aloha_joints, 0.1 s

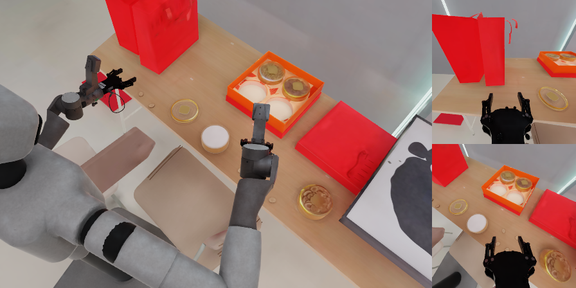R joints 5 74 -2 -108 70 54 3, 487 -373 195, 64 20 -74, 31 -95 1, 62. L joints 1 9 2 -103 -7 26 -6, 569 231 134, 96 -16 -25, -16 -99 1, 70. Camera -52 -515 1096, 45 25 -86, 47 -88 0
[0.021, 0.165, 0.028, -1.799, -0.128, 0.456, -0.107, 1.00, 0.083, 1.292, -0.036, -1.885, 1.215, 0.947, 0.051, 0.89]

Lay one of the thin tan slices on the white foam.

[0.021, 0.165, 0.028, -1.799, -0.128, 0.456, -0.107, 1.00, 0.365, 1.269, -0.318, -1.742, 1.077, 0.997, 0.194, 0.79]
